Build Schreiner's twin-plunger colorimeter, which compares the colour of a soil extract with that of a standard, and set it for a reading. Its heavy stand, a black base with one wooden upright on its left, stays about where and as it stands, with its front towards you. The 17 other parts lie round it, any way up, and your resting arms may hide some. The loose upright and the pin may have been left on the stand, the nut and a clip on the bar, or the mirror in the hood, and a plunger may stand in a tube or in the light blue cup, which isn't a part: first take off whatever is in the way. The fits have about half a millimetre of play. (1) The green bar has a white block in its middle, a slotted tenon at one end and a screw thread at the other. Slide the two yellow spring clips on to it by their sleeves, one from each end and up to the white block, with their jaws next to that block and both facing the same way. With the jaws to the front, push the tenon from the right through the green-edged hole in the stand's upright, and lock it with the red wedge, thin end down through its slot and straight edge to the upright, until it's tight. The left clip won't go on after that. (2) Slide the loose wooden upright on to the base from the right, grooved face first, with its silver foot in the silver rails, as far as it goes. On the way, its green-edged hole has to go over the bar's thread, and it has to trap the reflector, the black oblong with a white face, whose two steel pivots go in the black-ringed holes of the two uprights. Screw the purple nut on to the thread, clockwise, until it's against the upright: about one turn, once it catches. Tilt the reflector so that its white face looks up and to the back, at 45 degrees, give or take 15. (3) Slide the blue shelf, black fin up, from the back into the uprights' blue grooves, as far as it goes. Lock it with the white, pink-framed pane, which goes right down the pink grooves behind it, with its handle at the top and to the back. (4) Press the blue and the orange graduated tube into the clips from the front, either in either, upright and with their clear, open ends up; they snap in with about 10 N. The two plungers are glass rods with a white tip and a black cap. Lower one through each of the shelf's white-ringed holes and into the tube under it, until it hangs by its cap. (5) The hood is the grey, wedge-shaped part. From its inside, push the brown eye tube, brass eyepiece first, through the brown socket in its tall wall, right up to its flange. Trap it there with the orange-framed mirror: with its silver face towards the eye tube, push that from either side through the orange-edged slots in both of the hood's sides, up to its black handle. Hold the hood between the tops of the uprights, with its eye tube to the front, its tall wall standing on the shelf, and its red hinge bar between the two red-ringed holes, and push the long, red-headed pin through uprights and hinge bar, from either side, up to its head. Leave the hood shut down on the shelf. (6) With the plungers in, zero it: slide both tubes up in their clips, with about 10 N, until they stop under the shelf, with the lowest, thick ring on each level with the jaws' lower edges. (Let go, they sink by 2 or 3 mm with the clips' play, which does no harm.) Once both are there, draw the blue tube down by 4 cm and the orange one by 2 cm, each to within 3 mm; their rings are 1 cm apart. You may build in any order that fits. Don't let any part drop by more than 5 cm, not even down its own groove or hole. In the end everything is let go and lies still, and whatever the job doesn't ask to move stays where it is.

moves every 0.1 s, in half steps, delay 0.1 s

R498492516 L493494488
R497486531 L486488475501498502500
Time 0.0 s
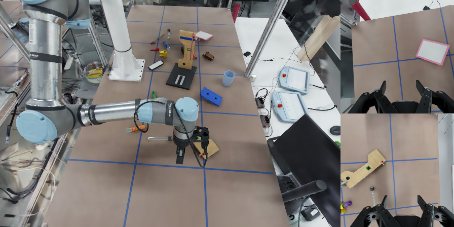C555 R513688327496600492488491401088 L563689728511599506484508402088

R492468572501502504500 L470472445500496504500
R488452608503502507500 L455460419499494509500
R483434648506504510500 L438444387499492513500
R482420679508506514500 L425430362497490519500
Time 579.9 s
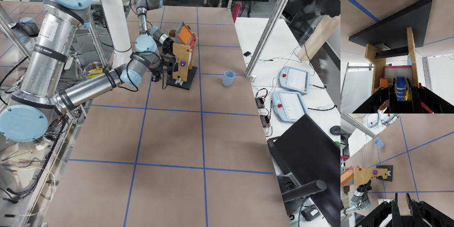C555 R489666432512589543475545414029 L529709533571526435568499574036

L514504486
L508502493
L503500497
hold
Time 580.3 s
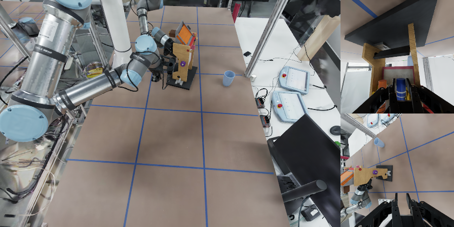C555 R489666432512589543475545414029 L531710532571526435568499574036

hold
hold
L500500500500500500464
L500500500500500500464
L500500500500500500464
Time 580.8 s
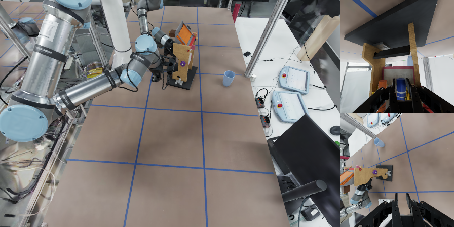C555 R489666432512589543475545414029 L531710531571526435568499574036

hold
L500500500500500500473
L500500500500500500473
L500500500500500500473
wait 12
L500494500
L500490500
L500486500
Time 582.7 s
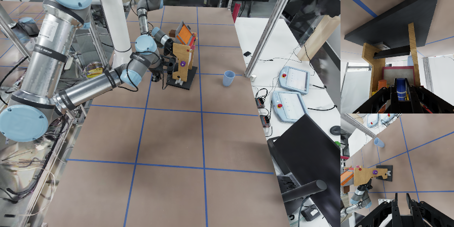C555 R489666432512589543475545414029 L531710531571526435568499574027

L500486500
L500486500
L498486501
L499486503
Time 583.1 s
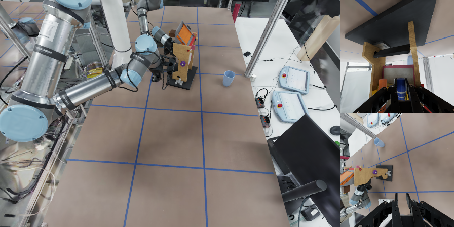C555 R489666432512589543475545414029 L531709531571526435568499574027

L499486503
L499490503
L500492500
L500496500
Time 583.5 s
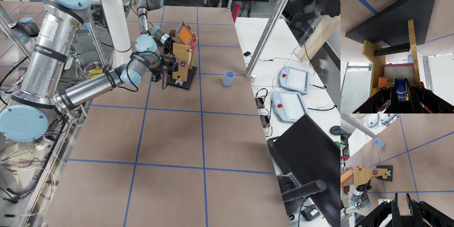C555 R489666432512589543475545414029 L531707531571526435568499574027

L500496500
L500496500
L500496500
L500496500
L500496500
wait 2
L500502500
L500508500
L500516500
L502522499
L500528500
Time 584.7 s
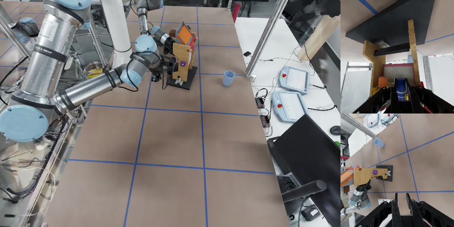C555 R489666432512589543475545414029 L531707532571526435568500574027

L500534500
L498540501
L500500500500500500490
L500500500
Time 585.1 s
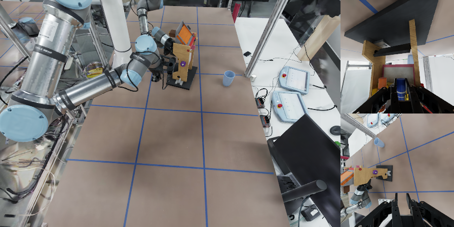C555 R489666432512589543475545414029 L531709531571525435567501574027

L500494500
L500494500
hold
hold
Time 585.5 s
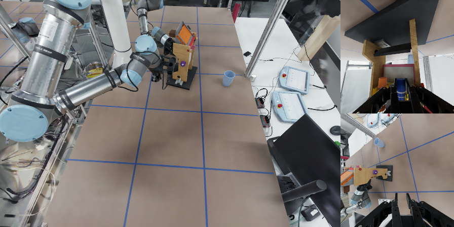C555 R489666432512589543475545414029 L531708531571524434567501574027

L501504502
L501504502
L501506502
L501512502
L501518502
L501526502
L500532500
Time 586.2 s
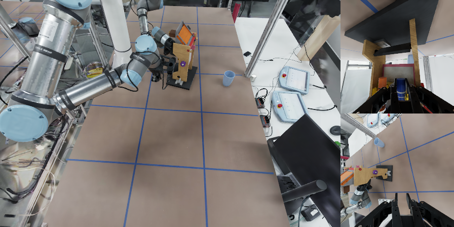C555 R489666432512589543475545414029 L531708531571524434568501574027

L501538502
L500500500500500500490
L500500500
L498492501
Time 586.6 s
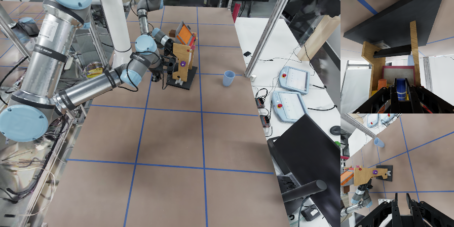C555 R489666432512589543475545414029 L531710531571524434568501574027

L498492501
hold
hold
hold
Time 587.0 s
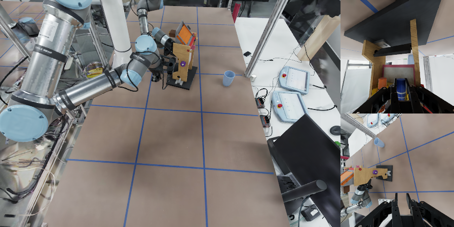C555 R489666432512589543475545414029 L531709531571523434568502574027

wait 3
L500510500
L500516500
L500524500
L499528498
L498534501
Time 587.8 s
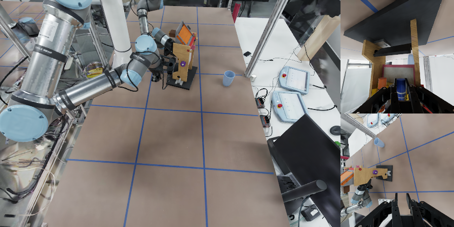C555 R489666432512589543475545414029 L531709531571523434568502574027

L500500500500500500490
L500500500
L500494500
L500494500
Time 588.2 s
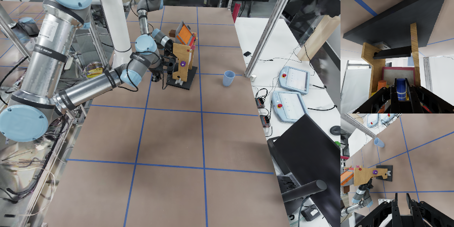C555 R489666432512589543475545414029 L531711531571523434568502574027

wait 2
L500502500
L500510500
L500516500
L500524500
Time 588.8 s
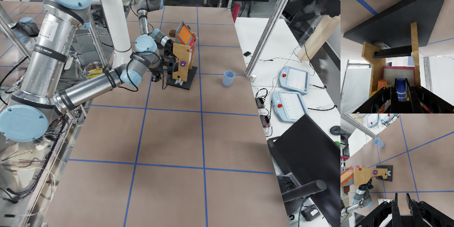C555 R489666432512589543475545414029 L531711531571523434568503574027

L500528500
L500534500
L500500500500500500490
L500500500
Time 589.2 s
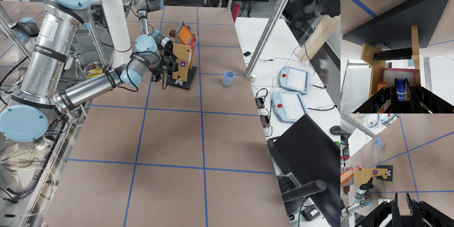C555 R489666432512589543475545414029 L531713531571522434568503574027

L500496500
L500496500
hold
hold
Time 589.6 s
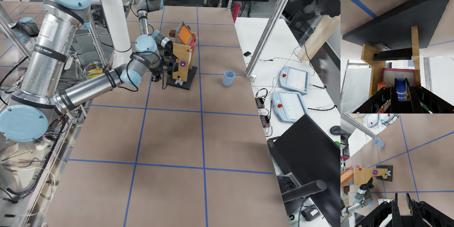C555 R489666432512589543475545414029 L531713531571522434568503574027

L500498500500500500514
L500500500500500500509
L500500500500500500509
L500500500500500500509
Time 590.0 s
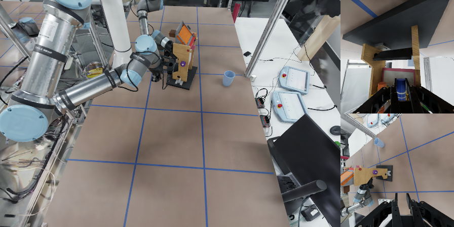C555 R489666432512589543475545414029 L531713531571522434568503574029

L500500500500500500506
hold
hold
hold
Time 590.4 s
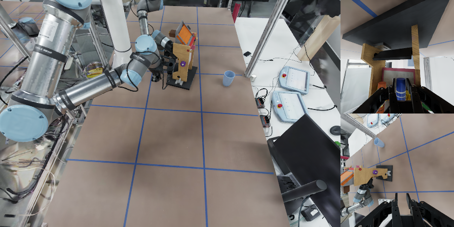C555 R489666432512589543475545414029 L531713531571522434568503574036

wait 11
L488496509
L479494519
L462488534
L447486546
L426478553503490503500
L412472556506480504500
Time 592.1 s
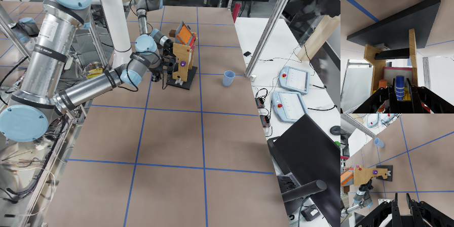C555 R489666432512589543475545414029 L528711535572522434567503574036

L405468552508472503500
L401464549508468503500
L417468539507470502500
L431474531507472502500
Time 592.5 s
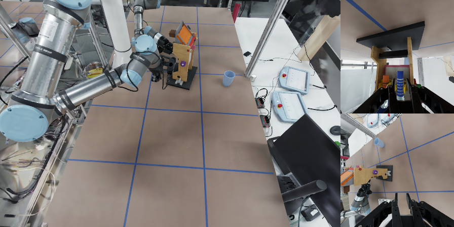C555 R489666432512589543475545414029 L517708541578525442560502580036

L469488510506480500500
L503500492504486500500
L524506480502492499500
L535510474
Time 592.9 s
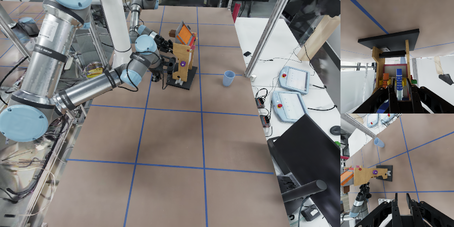C555 R489666432512589543475545414029 L513706543583526450552499586036

L531508481
L522506485
L512504491
L507502495
